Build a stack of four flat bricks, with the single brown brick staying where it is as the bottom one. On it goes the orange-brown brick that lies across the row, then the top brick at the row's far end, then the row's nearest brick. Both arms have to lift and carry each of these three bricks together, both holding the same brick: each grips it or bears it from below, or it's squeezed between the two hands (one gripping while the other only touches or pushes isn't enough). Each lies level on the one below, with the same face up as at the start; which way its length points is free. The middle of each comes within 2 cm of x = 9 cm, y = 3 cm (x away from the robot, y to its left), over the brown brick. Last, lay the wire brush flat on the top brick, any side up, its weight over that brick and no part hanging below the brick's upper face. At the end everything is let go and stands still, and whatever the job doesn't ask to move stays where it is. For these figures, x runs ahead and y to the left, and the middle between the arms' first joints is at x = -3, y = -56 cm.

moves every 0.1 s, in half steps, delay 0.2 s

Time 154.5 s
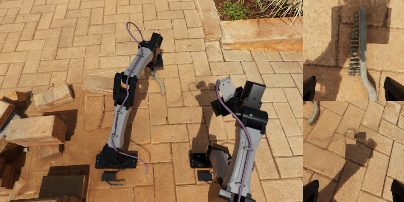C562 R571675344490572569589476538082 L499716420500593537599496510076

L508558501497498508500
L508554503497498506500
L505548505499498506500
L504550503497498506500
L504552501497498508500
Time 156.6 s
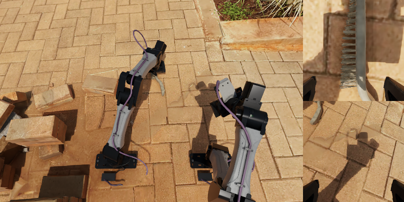C562 R570675344489572568589476539082 L502728420496593536599500511076

L500496500
hold
hold
hold
hold
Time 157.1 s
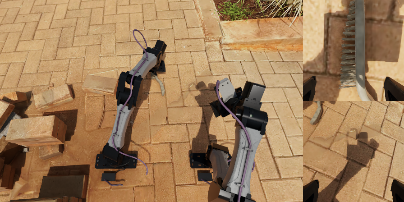C562 R570675344489572568589476539082 L502727421496593536599500511076

L501516508
L501534518502502500500
L501534518
L502550516
L498554512
L499550510
L497552506
L496556501
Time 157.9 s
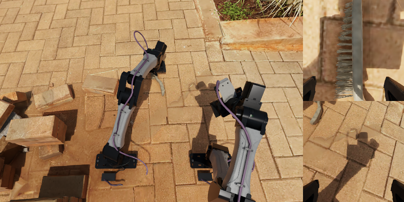C562 R570675344489572568589476539082 L503731423497593538599499511076

L494556499
L492552497
L492550497
L492548497
L494550497
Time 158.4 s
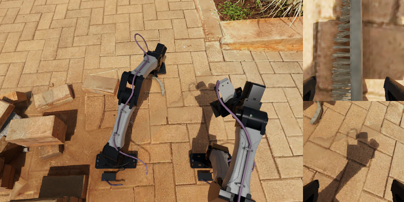C562 R570675344489572568589476539082 L503735423497592538599498511076

L494546497
L492542497
L493536495
L493534495
L493534495
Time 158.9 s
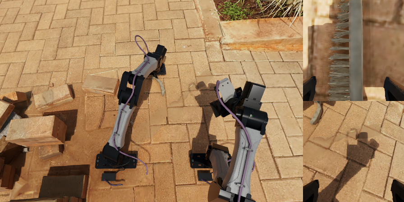C562 R570675344489572568589476539082 L503737424498592538599498511076

L491534495
L493530493
L497520495
L500506500
L500504500
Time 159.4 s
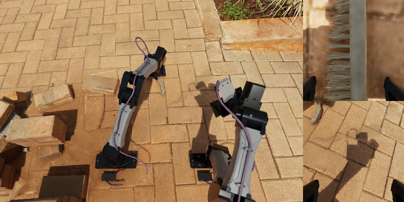C562 R570675344489572568589476539082 L503741423497593537600499510076

L498504498
L498504498
L498504498
L498504498
L498504498
L498504498
L498504498
L498504498
L498504498
L498504498
L498504498
L498504498
L498504498
L498504498
L498504498500502500495
L498504498500500500495
L499504496500500500492
L497504495498500502492
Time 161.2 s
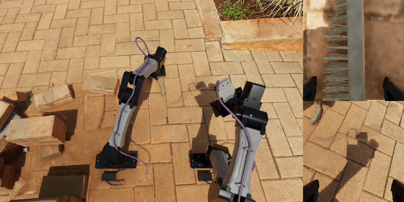C562 R570675344489572568589476539082 L503741423498593538600499509072

L497504494498500502492
L497504492496500501492
L497504492496500501492
L497504492496500501492
L497502492496500499492
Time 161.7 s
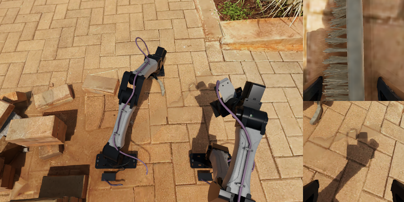C562 R570675344489572568589476539082 L503741424498592539600499509057

L497502492496500499492
L497502494498500500492
L497502494498500500492
L497502492496500499492
L497502492496500499492
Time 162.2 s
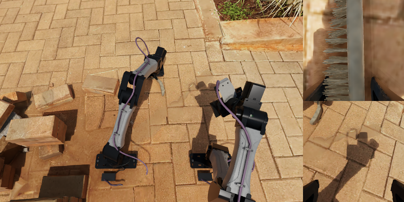C562 R570675344489572568589476539082 L503741424497592539600499509043

L499502492496500499492
L499502494496500499492
L499502494496500499492
L499502494496500499492
L499502494496500499495
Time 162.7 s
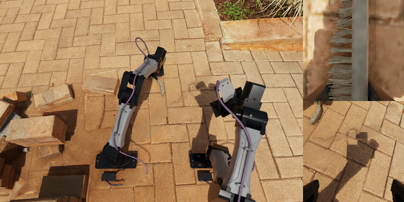C562 R570675344489572568589476539082 L503741424497592539600499509033

L499502494496500499495
L499482494498500500506
L499464494
L486430498
L473396504500496502500
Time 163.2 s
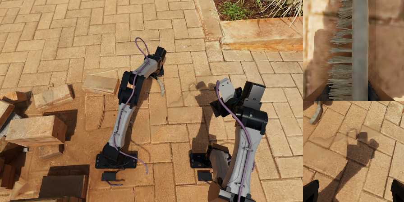C562 R570675344489572568589476539082 L503741424497592539600499509033

L462362509504492499500
L457338516512490498500
L473360520519492495500
L468350500521490495500
L458336482525484493500
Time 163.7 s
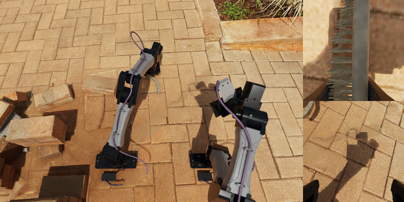C562 R570675344489572568589476539082 L494732420492596528599504514033

L469350488527486494500
L465360487529484494500
L463378487529482494500
L456392472525480495500
L467398491529482496500
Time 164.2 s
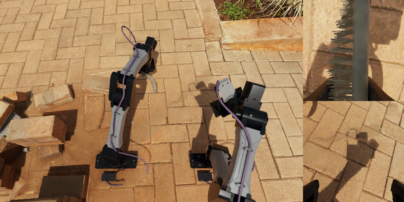C562 R570675344489572568589476539082 L486719410491596525598504520033

L467390493531482496500
L463388487533480497500
L455388474531478498500
L463394489531482498500
L463394491531480498500
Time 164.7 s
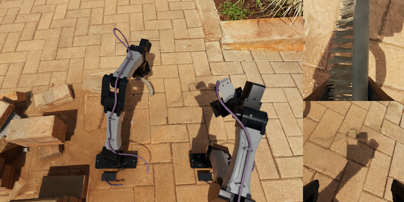C562 R570675344489572568589476539082 L479713401488596524596505528033

L458400482529480498500
L448402464526478500500
L460406480526482500500
L458402482528480500500
L455406477526480500500
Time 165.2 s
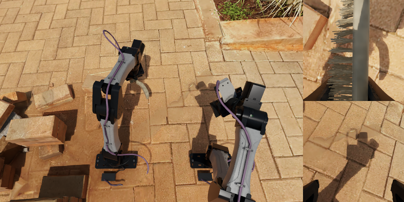C562 R570675344489572568589476539082 L470703392485596525592504538033

L443408462524478499500
L455414475526482502500
L451414477526480502500
L447420476526478502500
L434422466524476501500
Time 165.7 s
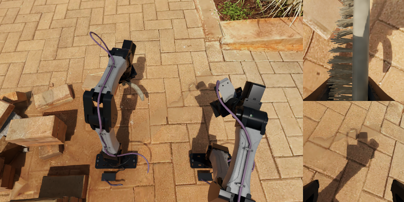C562 R570675344489572568589476539082 L463697384483595525588504546033

L445426476524480503500
L444424480524480503500
L440430479524478503500
L427432472522474503500
L440436479524478503500
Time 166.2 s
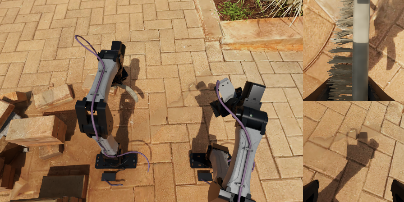C562 R570675344489572568589476539082 L450692376479595522581504558033

L440436481523480505500
L434440483523478505500
L420442479522474505500
L435444487521480507500
L439446487521482507500
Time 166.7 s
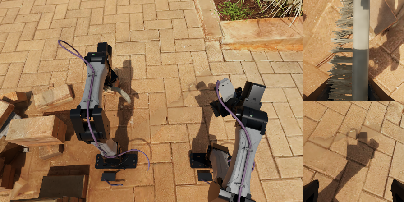C562 R570675344489572568589476539082 L436689369476595519570504571033

L435446489521484507500
L419444485523480509500
L435446491523484509500
L438446493523486509500
L434446493523484509500
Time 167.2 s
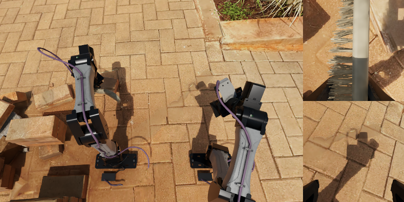C562 R570675344489572568589476539082 L424688364473595514559505580033

L419444489523480511500
L434442495523484511500
L438442497522486513500
L430440496522486513500
L418442493522482513500
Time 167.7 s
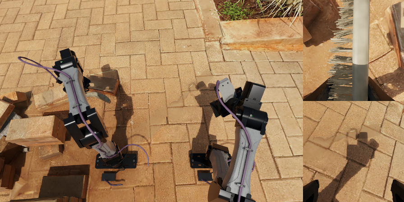C562 R570675344489572568589476539082 L412687359471595511549505587033

L407444485520480513500
L409448483518482515500
L416450482518484515500
L418450478518484515500
L417450476518484517500
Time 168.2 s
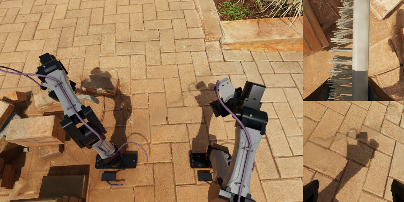C562 R570675344489572568589476539082 L395686350471595506533504594033

L420450479518486517500
L419452474516488518500
L419452472516488518500
L423450475515490520500
L421450471515490520500
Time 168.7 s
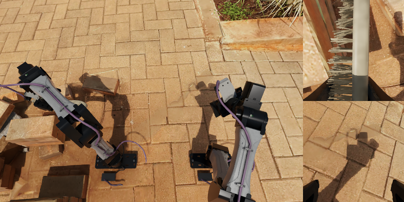C562 R570675344489572568589476539082 L384686341472596502521504598033

L420450468515492522500
L423450471515492522500
L420450468513492524500
L418450468513492524500
L419450470513492526500
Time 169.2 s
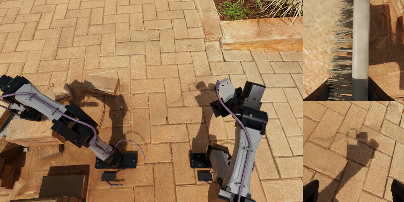C562 R570675344489572568589476539082 L373687329474596500511503599033

L423454473511494526500
L430458482511496526500
L435460487511498526500
L439462489509496525500
L446458494509498525500
